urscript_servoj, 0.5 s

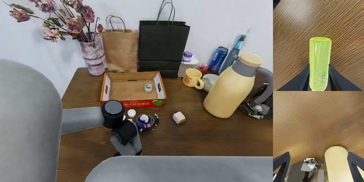R joints -45 138 -41 -140 -21 -55 -41, 250 -341 264, 0 0 -100, 50 87 0, 89. L joints -33 54 -73 -132 -57 -64 -75, 179 69 28, -23 0 -97, 67 72 -16, 27. Torso joints 529. Base. Camera 62 58 554, 70 0 -71, 0 -100 1
servoj([-0.7832, 2.4056, -0.7189, -2.4481, -0.3582, -0.9583, -0.7189]) # right
rq_move(2) # right
servoj([-0.5778, 0.9491, -1.2706, -2.3099, -1.0010, -1.1209, -1.3059]) # left
rq_move(177) # left
set_torso([0.529])
set_base([0.000, 0.000, 0.0000])

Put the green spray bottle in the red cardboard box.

servoj([-0.7433, 0.9685, -1.2723, -2.3525, -0.7836, -1.1201, -1.3398]) # left
rq_move(255) # left
set_base([0.000, 0.000, 0.0001])
